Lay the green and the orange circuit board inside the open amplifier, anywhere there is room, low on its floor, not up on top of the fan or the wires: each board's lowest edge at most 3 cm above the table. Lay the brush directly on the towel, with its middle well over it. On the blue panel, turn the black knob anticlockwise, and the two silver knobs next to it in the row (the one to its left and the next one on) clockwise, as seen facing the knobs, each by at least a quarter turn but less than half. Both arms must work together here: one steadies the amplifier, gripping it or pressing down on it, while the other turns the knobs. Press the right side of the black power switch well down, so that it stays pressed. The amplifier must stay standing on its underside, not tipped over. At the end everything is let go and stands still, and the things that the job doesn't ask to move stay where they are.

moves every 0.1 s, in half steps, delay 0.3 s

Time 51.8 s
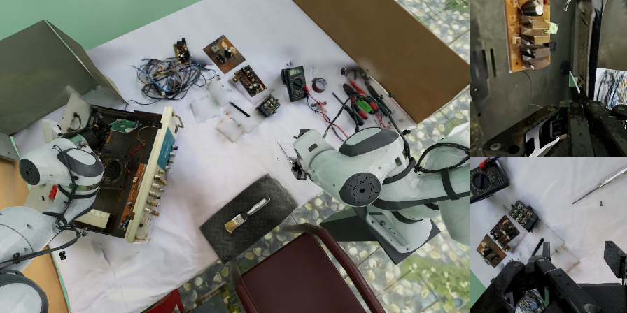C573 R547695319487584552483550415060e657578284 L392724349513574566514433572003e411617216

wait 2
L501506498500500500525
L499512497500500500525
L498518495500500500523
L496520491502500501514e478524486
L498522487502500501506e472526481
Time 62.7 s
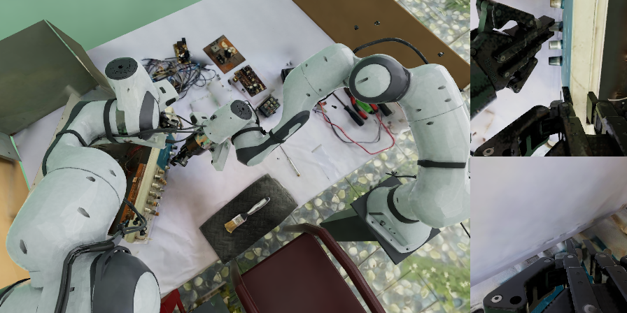C573 R447736318431568474483450415014e588643344 L445711337501600500402501519019e453595228

R503502504500500500505 L497504501
L497504501
L497504501
L497504501
L497504501
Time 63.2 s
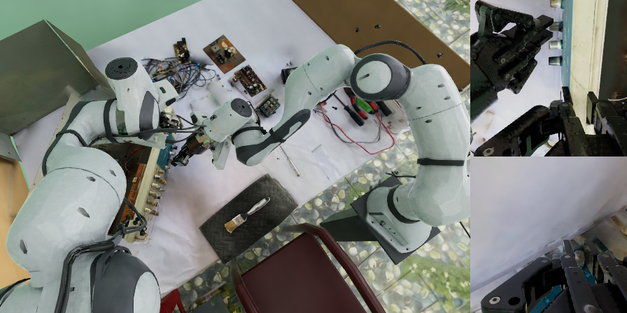C573 R448736319432568473484450415018e590646346 L445711337501600500402501519019e453595228

L497504501
L497504501
L497504501
L497504501
L497504501
L497504501
R513498498501500498500 L497504501
R527496496503500499500 L497504501
R527496496518500496500 L497504501
R517500498532500494500 L497504501
R498504490539502491500e398382354 L497504501
R489498487525502495500e420422372 L497504501
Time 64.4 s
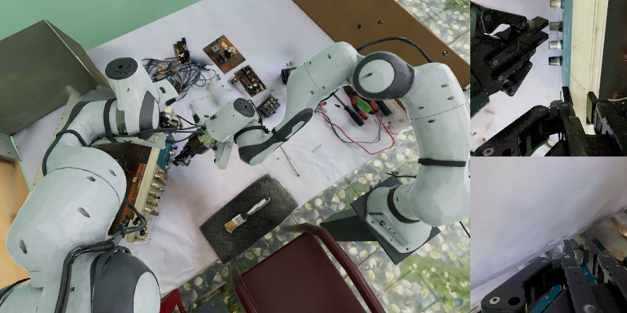C573 R451736319432569475484453413018e589641343 L445711337501600500402501519019e453595228

R497506496530502495500 L497504501
R509510509539500494500 L497504501
R504496502552502491500e430462276 L497504501
R489482494558502492500e442480257 L497504501
R491484500563502492500e461506260 L497504501
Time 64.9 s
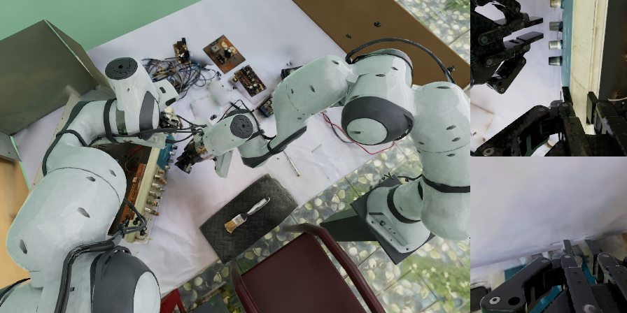C573 R452737319437578495482480404018e573621316 L445711337501600500402501519019e453595228

R492478507566500494500e477526269 L497504501
R487470502569500493500e493542280 L497504501
R488470498569500493500e507554296 L497504501
R491478495562502494500e517566330 L497504501
R503500499531502496500 L497504501
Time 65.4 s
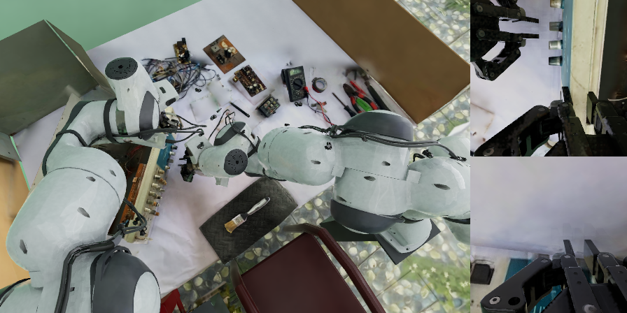C573 R453738319444579526482520404018e563620277 L445711337501600500402501519019e453595228

R505508512505500498500 L497504501
R498496521 L497504501
R497498505 L497504501
R501508489 L497504501
R503504495 L497504501
